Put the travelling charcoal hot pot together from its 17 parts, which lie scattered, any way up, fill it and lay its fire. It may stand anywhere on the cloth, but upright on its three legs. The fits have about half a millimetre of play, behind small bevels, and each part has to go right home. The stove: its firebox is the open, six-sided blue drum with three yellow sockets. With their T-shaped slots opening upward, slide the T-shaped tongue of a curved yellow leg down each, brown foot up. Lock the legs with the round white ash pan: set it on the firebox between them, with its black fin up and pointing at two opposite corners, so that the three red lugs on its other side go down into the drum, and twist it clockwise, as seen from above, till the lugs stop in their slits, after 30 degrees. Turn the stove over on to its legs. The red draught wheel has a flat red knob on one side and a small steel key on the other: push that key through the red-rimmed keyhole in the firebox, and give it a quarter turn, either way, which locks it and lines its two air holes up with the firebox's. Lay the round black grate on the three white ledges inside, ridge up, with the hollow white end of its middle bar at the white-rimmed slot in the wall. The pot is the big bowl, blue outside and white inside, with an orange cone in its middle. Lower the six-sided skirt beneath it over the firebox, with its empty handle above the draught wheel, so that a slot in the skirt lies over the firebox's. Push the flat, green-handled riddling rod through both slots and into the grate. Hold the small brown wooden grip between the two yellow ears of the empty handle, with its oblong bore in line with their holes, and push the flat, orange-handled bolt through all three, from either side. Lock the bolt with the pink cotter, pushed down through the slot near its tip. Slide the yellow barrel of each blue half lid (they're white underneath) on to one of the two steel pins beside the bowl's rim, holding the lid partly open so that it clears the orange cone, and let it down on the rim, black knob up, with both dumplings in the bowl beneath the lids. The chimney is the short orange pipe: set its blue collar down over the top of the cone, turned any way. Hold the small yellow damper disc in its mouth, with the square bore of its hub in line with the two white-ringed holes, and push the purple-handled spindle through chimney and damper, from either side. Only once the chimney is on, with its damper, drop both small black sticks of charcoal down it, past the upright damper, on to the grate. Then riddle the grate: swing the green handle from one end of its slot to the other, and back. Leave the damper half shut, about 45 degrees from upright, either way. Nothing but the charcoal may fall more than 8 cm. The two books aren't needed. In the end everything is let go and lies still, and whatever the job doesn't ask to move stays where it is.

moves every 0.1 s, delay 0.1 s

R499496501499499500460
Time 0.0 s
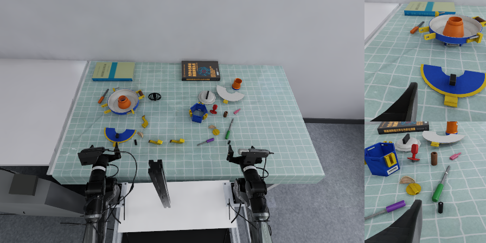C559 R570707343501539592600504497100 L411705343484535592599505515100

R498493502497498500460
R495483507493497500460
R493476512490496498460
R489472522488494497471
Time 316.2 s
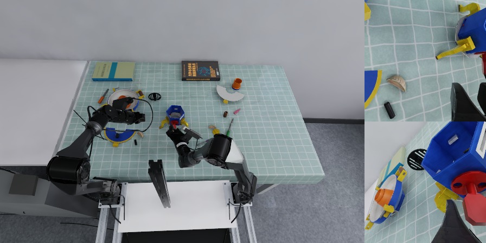C559 R490721376471532590569572497039 L452701375544581539589457487020

R498509509
R499508508
R499508506
R500509504
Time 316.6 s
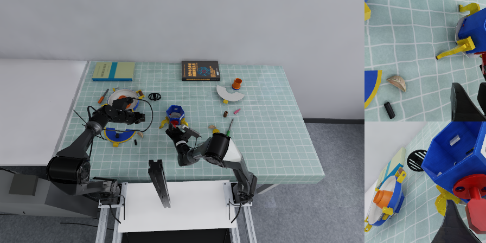C559 R490722378471531590569572497039 L452701375544581539589457487020

R500508503
R500508502
R500507502
R500507502
R501508501
R501508501
R501507501
R501507501
R501507501
R501507501
R501507501
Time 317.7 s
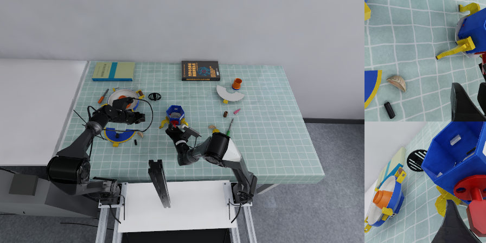C559 R489722379471532590569572497039 L452701375544581539589457487020

R501506501
R500504501
R500502501
hold
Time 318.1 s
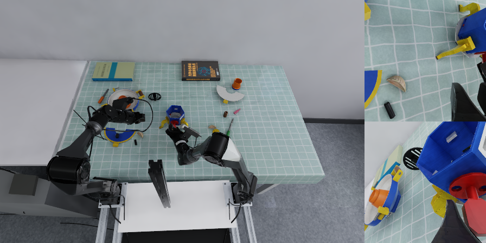C559 R490724379471534590570571496039 L452701375544581539589457487020

hold
hold
R500500500500500500460
R500500500500500500460
R500500500500500500476
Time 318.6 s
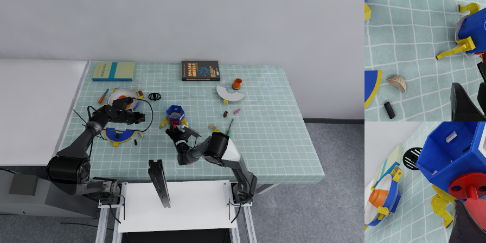C559 R490724379471534590570571495024 L452701375544581539589457487020

R500500500500500500477
R500500500500500500477
R500500500500500500477
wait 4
R499500499500500499490
R499500499500500497490
R499500499499500493490
R499501499499500490490
R500501499498500487490
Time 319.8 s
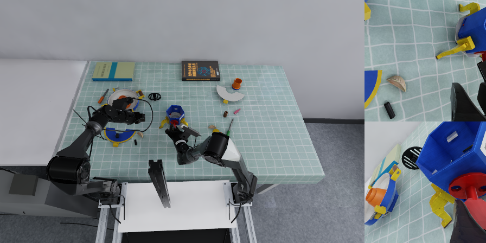C559 R490724380473535590573568496024 L452701375544581539589457487020

R501501498498501485490
R502501498498501484490
R502501498498501484490
R502501498497501484490
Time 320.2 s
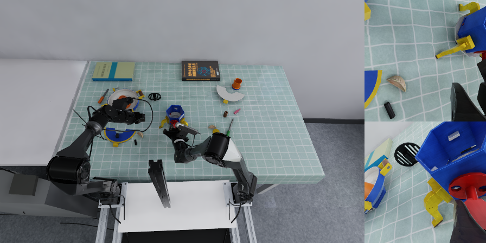C559 R490724380479540590584554495024 L452701375544581539589457487020

R502501498497501484490
R502501498497500486490
R502501498497500487490
R501501497498500490490
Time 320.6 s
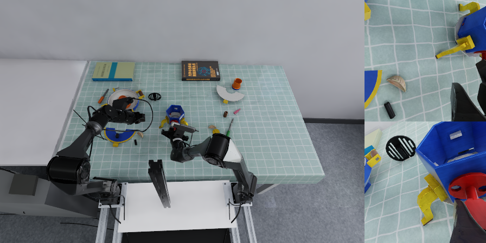C559 R490724380487544589592538495024 L452701375544581539589457487020

R501501497498501493490
R501500497498501497490
R501500498
R501501498
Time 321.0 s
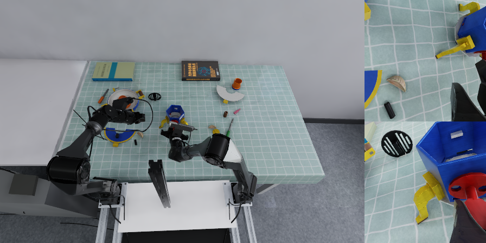C559 R490724380490546588595531494024 L452701375544581539589457487020

R501500498
R501500498
R501500498
R501501498
R501500497
R501500497
R501501498
R501500498
R501500498
R501501498
R501500498
R501500498
R501501497499501501514
R501500497499501501512
R501500498499501501509
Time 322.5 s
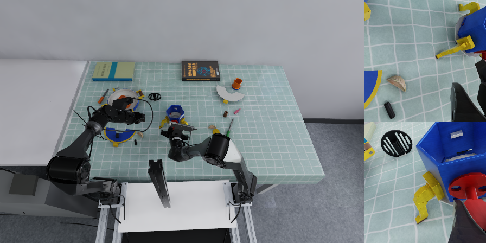C559 R490724380491546588595531494030 L452701375544581539589457487020

R501500498
R501500498
R501500498
R501500498
R501500498
R501499495
R501497493
R502494487
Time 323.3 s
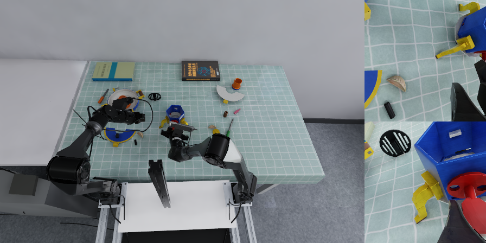C559 R490724379491547588595531493034 L452701375544581539589457487020

R502491483
R503491485
R504490487
R505491490
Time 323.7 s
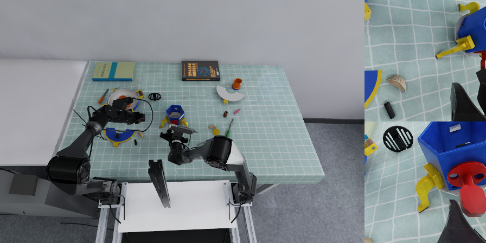C559 R490723374490548587595532493034 L452701375544581539589457487020

R506491491
R505491492
R505492492
R505492492
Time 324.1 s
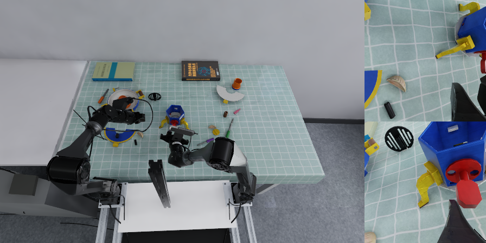C559 R490721371490548587595532493034 L452701375544581539589457487020

R505492492
R505493495
R505494498
R505496500
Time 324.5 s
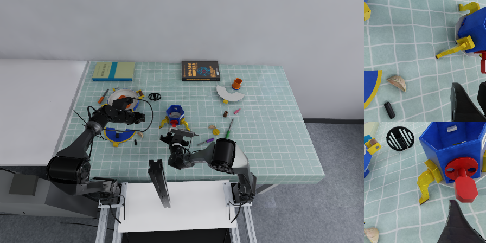C559 R490720369490548587595532493034 L452701375544581539589457487020

R504496500
R503497500
R502497499
R502497499
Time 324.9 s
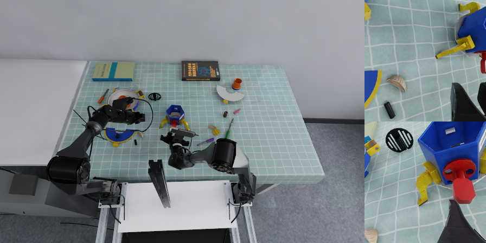C559 R491720369491548587595531493034 L452701375544581539589457487020

R502497500
R502498500
R502498500
R502498500
R502498500
R502498500
R502498500
R501498500
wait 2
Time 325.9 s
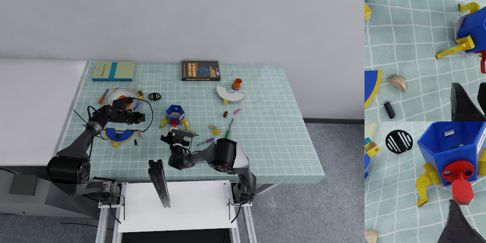C559 R491719369491547588595531493034 L452701375544581539589457487020

hold
R500497504500499501500 L501500498500502501520
R499494508499498503500 L502500496500505503520
R496486517497495507500 L504500490501510506510
R492480524496492510500 L507501484501515508500
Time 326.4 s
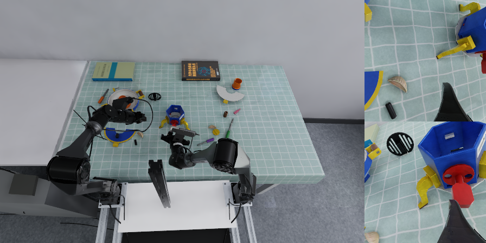C559 R491718370490547588594533493034 L452701375544581539590459486039

R493474527496489511500 L509502479501518509500
R494470528496488512500 L508500478501519510500
R496473523497488510500 L507498481501517509500
R501473521497488508500 L505497482502516508500
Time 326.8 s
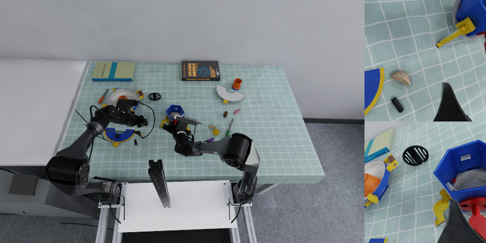C559 R491709380476548585590544500034 L454702370542585532590468470040

R506471519498488507500 L504497481502516508500
R508471517498488506500 L503497481502516508500
R513472514499489503500 L503497481502516509500
R518472512499489501500 L502497481502516509500
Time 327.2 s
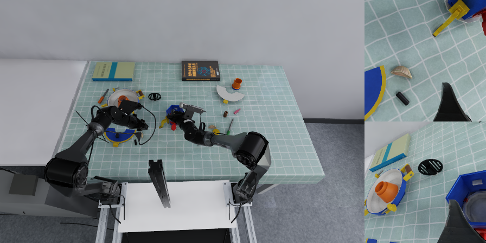C559 R493698387463546581585552509034 L454702365539588527586476455040

R520475510499490500500 L501497482502515508500
R525477507499490498500 L500497481502517510500
R529479505499491496500 L499496479502520511500
R521487502498493496500 L498496483501515508500
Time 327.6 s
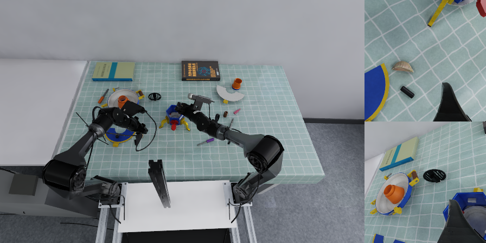C559 R501689391455545577583552518034 L455702361534591523579485441040

R515493499498495497500 L497497483501516509500
R511496499499496497500 L496497481502518511500
R507497499499496497500 L494496480503521513500
R504499500500497498500 L492496480503521514500
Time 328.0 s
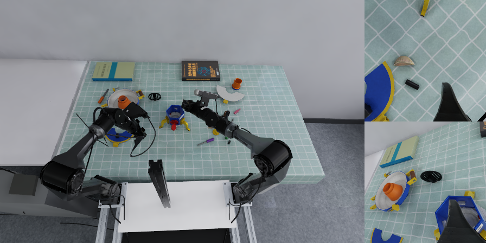C559 R507685391453547575584551520034 L453702356527594519568494427040

L492498484503521514500
L492500488502521514500
L494502495502521514500
L497505499502521514500
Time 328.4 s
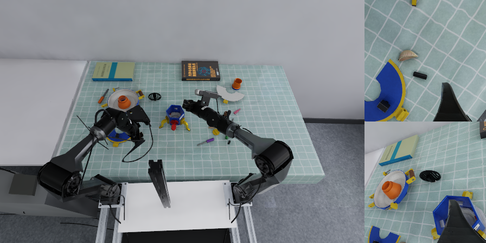C559 R508685391453547574584549522034 L451702353517597517550506414040

L499508502502521515500
L500510504502521515500
L500510505502522515500
L501509506502522515500
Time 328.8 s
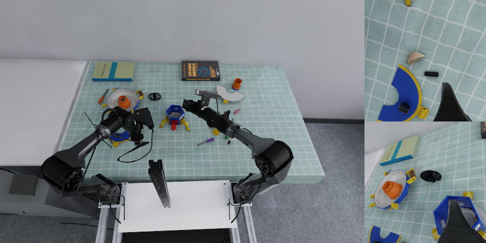C559 R507685391452547574584549522034 L451704354507598518527515405040

L502508506502520514500
L503506506502518512500
L502505505501515510500
R501501500 L503505505501514509500
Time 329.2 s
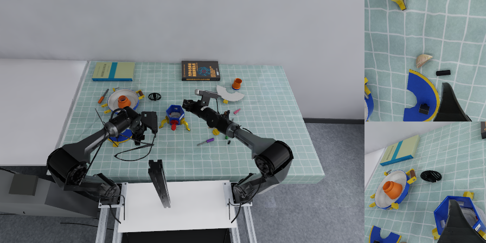C559 R507685391452547574584550523034 L452707357497598520504520402040

R501501499 L503505504501514509500
R501502500 L504505504501514509500
R501502500 L502503503501510507500
R501502500 L501501502501506504500
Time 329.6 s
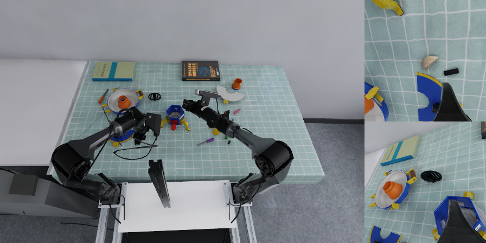C559 R507685391452547574584550523034 L453708358491597522488520403040

R501502500 L500500500500503502500
R501502500
R501502500
R501502500
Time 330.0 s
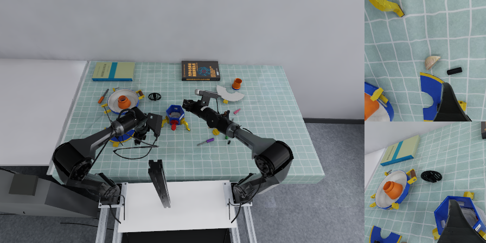C559 R507685391452547574584550523034 L453708359490597522485521403040

R502502500
R501502500
hold
hold
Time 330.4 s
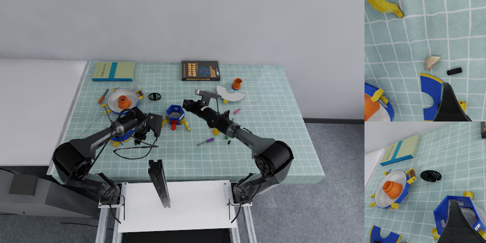C559 R507685391452547574584550523034 L453708359490597522484521403040

hold
L502502503501507505500
L505504506502514508500
L508505508503518511500
L509505509503520512500
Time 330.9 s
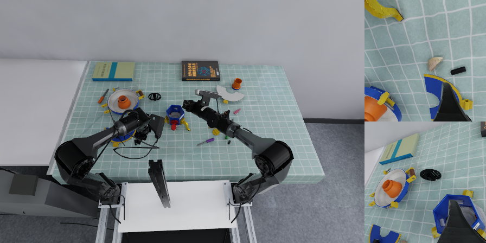C559 R508685391452548574584550522034 L454709360487596524474520406040

L511505510503520512500
L512504511503520512500
L513504511503521512500
L513504511504521512500
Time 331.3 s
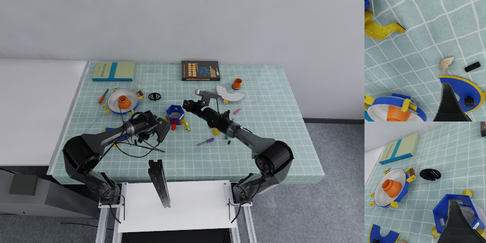C559 R508685391452548573584550522034 L458711362480593531450517415040

L514503510504521512500
L516503510504521512500
L518503510504521512500
L519503509504521511500
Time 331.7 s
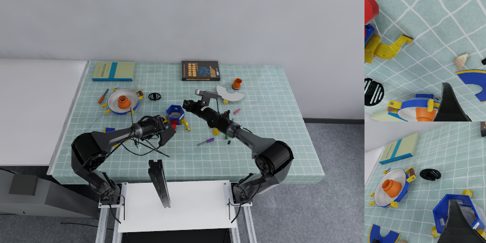C559 R508685391452548573584550522034 L462713365474588539430511430040

L520503508504521511500
L521502508504521511500
L522502508504521512500
L523502507504521512500
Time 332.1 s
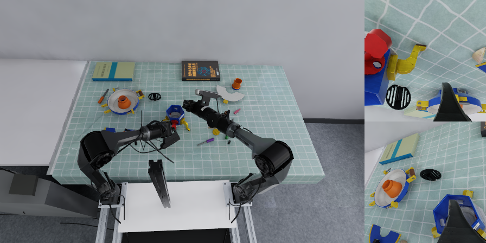C559 R508685391452548573584550522034 L468714368473583549414502449040

L524503506504521512500
L524503505504521512500
L525502504504521512500
L526502503504521512500
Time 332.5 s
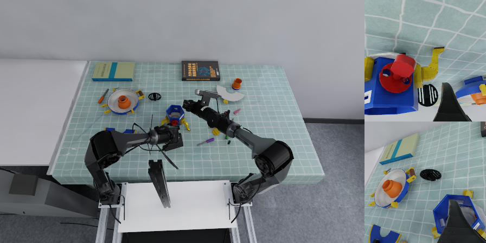C559 R508685391452548573584550522034 L476715369475577558405491471040

L526502502504520511500
L524502501504518510500
L520502501503514508500
L516501500503512506500
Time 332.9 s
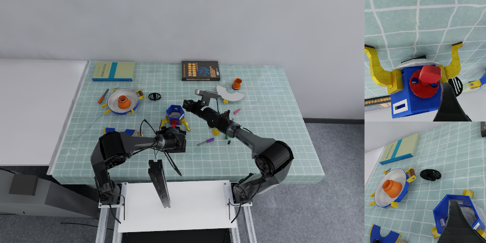C559 R508685391452548573584550522034 L484716370478572566403479491040

L513501500502510505500
L512500500502509504500
L511501500502508504500
L509500500502506503500
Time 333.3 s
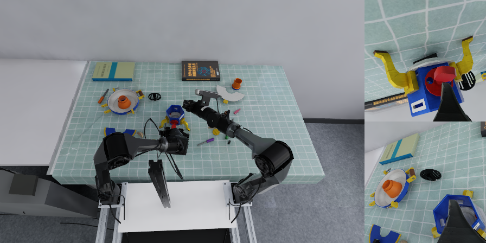C559 R508685391452548573584550522034 L488717369481569570404474500040

L509500500501506503500
L509501499501506504500
L507500500501505503500
L504500500501503501500
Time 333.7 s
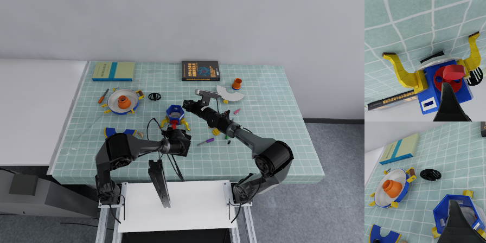C559 R508685391452548573584550522034 L491717369483568572405470506040

hold
hold
hold
hold
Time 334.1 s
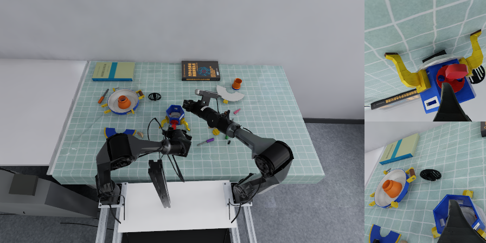C559 R508685391452548573584550522034 L491717369484567572405469507040

L499502502
L498504505
L497509510501499500500
L494514515
L492517518
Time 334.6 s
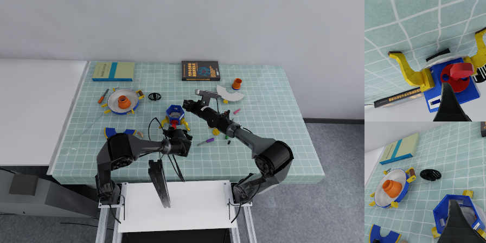C559 R508685391452548573584550522034 L492718371485567573405470509040

L492517518500498501500
L493513514
L494511511
L495509510
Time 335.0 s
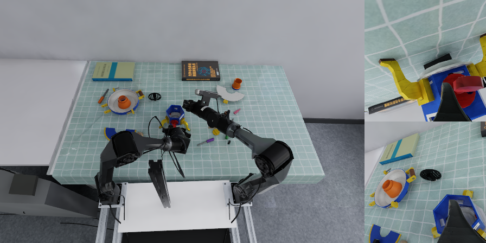C559 R508685391452548573584550522034 L491723376484566573405469507040

L495508509
L495507508
L495506508
L495507508
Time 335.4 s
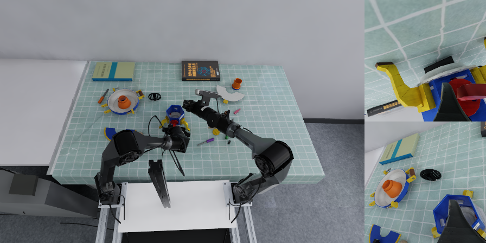C559 R508685391452548573584550522034 L490725378484566573405469507040

L496506507
L496505506
L496504505
L497502504
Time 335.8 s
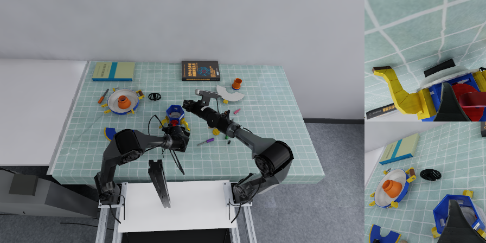C559 R508685391452548573584550522034 L490726380484566573405469507040

L497501503
L497501502
L497501502
L497501502
L497501502
L497501502
L497501502
L498501501
hold
